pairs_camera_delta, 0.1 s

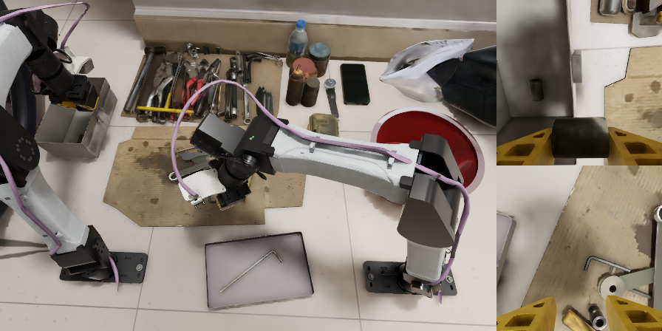R -69 63 647, -39 46 80, -45 -85 27, 35. L -426 -155 732, 0 37 93, 100 6 -2, 33. Camera 722, -2 -46 -89

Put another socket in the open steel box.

R: position x=-5 y=-22 z=+16 rotation rx=-3.5 ry=-0.5 rz=+0.2 grip=-1 | L: position x=-29 y=-3 z=+17 rotation rx=-1.5 ry=+1.3 rz=-0.9 grip=-33
